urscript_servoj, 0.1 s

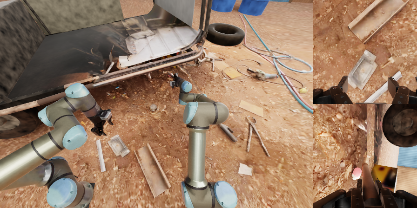R joints 89 -40 75 -189 -79 80, 928 -226 182, 88 19 -43, 40 17 90, 26. L joints 45 -116 116 -96 -99 -119, 301 231 292, -5 -18 -98, -97 26 0, 71. Camera -60 -39 972, 64 -2 -77, 1 -100 3
servoj([1.5521, -0.6921, 1.3072, -3.3057, -1.3714, 1.3932]) # right
rq_move(179) # right
servoj([0.7888, -2.0212, 2.0219, -1.6801, -1.7303, -2.0852]) # left
rq_move(49) # left

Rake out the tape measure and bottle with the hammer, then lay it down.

servoj([1.5179, -0.5949, 1.1018, -3.2047, -1.3617, 1.3780]) # right
rq_move(255) # right
rq_move(50) # left
